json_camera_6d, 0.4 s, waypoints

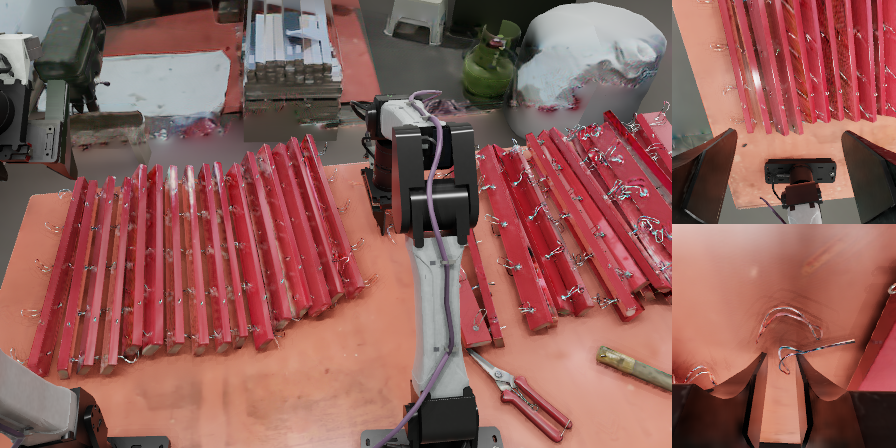R 101 4 960, 0 63 78, 99 -12 10, 23. L -381 -70 627, 1 18 98, 100 -1 -1, 87. Camera 764, 0 -63 -78
{"right": {"position": [0.101, 0.004, 0.960], "rotation": [-0.160, -0.769, 0.619, 0.987, -0.124, 0.100], "gripper": 0.023}, "left": {"position": [-0.381, -0.070, 0.627], "rotation": [-0.006, -0.984, 0.177, 1.000, -0.008, -0.010], "gripper": 0.087}}

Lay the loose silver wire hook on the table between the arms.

{"right": {"position": [0.101, 0.006, 0.960], "rotation": [-0.160, -0.764, 0.625, 0.987, -0.124, 0.102], "gripper": 0.012}, "left": {"position": [-0.381, -0.070, 0.627], "rotation": [-0.006, -0.984, 0.177, 1.000, -0.008, -0.010], "gripper": 0.087}}
